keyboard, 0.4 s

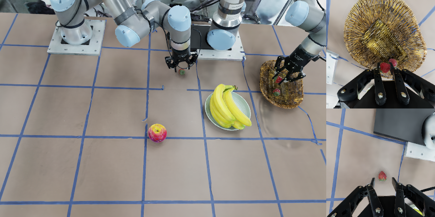R 136 756 648, 18 98 11, 97 -19 18, 58. L 574 738 591, -21 97 -13, 56 1 -83, 33. Camera 802, 6 87 49, 100 -6 0

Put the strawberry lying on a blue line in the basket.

R> d1 f5 w1 x1 L> d6 f7 w3 i1 q1 l2 x33
